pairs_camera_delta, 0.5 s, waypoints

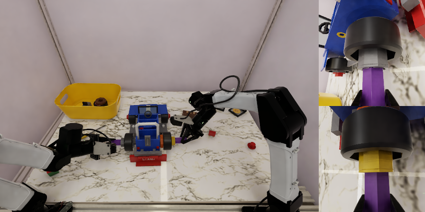R 107 152 721, -59 76 27, -5 -37 93, 26. L -210 166 706, 69 0 72, 3 100 -4, 28. Camera 647, 1 -76 -65

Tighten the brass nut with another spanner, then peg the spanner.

R: position x=-4 y=+3 z=+0 rotation rx=-14.8 ry=+0.0 rz=+0.1 grip=-26 | L: position x=+1 y=-4 z=+4 rotation rx=+4.9 ry=-1.6 rz=+0.8 grip=-28
